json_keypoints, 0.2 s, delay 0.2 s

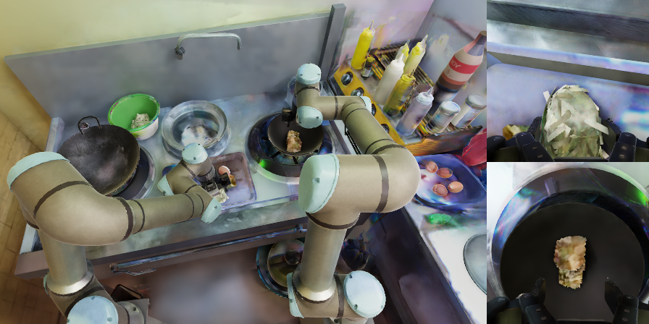R 659 -319 181, 18 -4 -98, 19 98 0, 69. L 463 35 22, 4 -16 -99, -28 95 -17, 70. Camera -121 -46 1085, 56 -3 -83, -9 -100 -2
{"right": {"points": [637.6, -314.5, 298.8, 650.9, -363.1, 181.1, 667.8, -275.5, 180.6]}, "left": {"points": [458.0, 54.1, 140.8, 450.9, 77.6, 14.9, 475.9, -7.8, 29.9]}}

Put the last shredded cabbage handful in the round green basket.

{"right": {"points": [637.3, -314.5, 299.6, 650.8, -363.3, 182.0, 667.8, -275.3, 181.5]}, "left": {"points": [458.1, 54.0, 140.8, 453.8, 67.5, 16.8, 472.9, 2.3, 28.1]}}
